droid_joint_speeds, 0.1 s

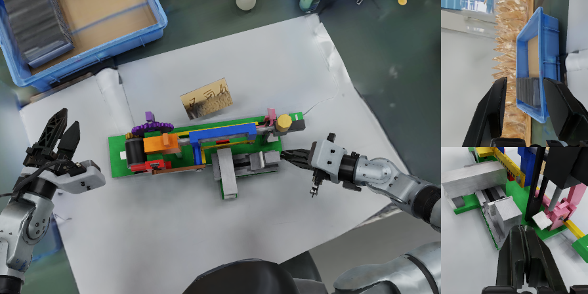R joints -24 -82 63 -4 56 -34 22, 233 -153 54, 52 75 -41, 82 -57 -1, 0. L joints -87 94 -95 3 -13 -23 8, 377 192 185, 82 -51 -26, -31 -2 -95, 36. Camera 155 4 824, 17 -5 -98, -30 -95 0

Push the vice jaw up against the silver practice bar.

[-0.05, 0.00, 0.00, -0.10, -0.03, 0.09, -0.09, 1.00, 0.00, 0.00, 0.00, 0.00, 0.00, 0.00, 0.00, 0.56]
